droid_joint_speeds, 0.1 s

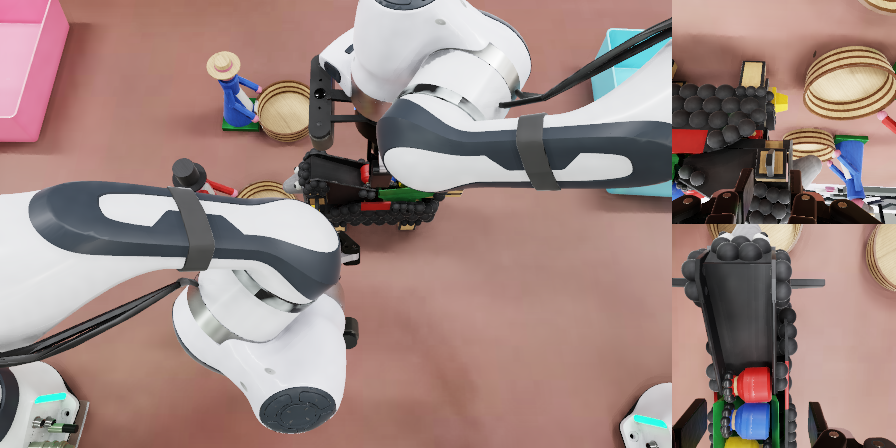R joints 30 17 24 -111 -9 129 -32, 375 -35 205, 4 3 -100, 100 4 4, 71. L joints -70 8 -9 -134 69 126 47, 266 58 184, 75 4 -66, -6 100 0, 26. Camera -4 -1 896, 36 3 -93, 3 -100 -2

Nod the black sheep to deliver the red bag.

[-0.20, -0.44, -0.03, -0.41, 0.34, 0.12, -0.39, 0.42, 0.00, 0.00, -0.01, 0.00, 0.00, 0.00, 0.00, 0.70]
